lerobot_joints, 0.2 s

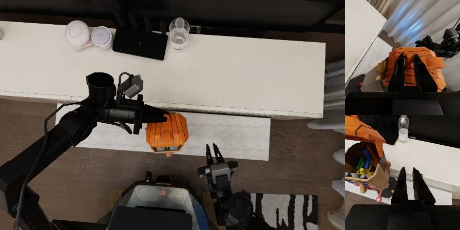R joints 57 77 -23 -59 -44 -10, 330 -145 262, 91 25 -34, 27 -96 1, 11. L joints -30 106 -98 10 -55 -2, 405 -9 290, -3 -98 -18, -71 -11 70, 18. Camera 384 -34 870, 5 1 -100, 8 -100 -1
{"right_j1.pos": 56.8, "right_j2.pos": 76.9, "right_j3.pos": -23.1, "right_j4.pos": -59.4, "right_j5.pos": -43.9, "right_j6.pos": -10.4, "right_grip.pos": 12, "left_j1.pos": -30.3, "left_j2.pos": 106.4, "left_j3.pos": -98.5, "left_j4.pos": 9.7, "left_j5.pos": -54.6, "left_j6.pos": -1.8, "left_grip.pos": 18}

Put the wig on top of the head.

{"right_j1.pos": 56.8, "right_j2.pos": 76.9, "right_j3.pos": -23.1, "right_j4.pos": -59.4, "right_j5.pos": -43.9, "right_j6.pos": -10.4, "right_grip.pos": 11, "left_j1.pos": -29.7, "left_j2.pos": 105.6, "left_j3.pos": -98.1, "left_j4.pos": 10.8, "left_j5.pos": -55.0, "left_j6.pos": -1.1, "left_grip.pos": 0}
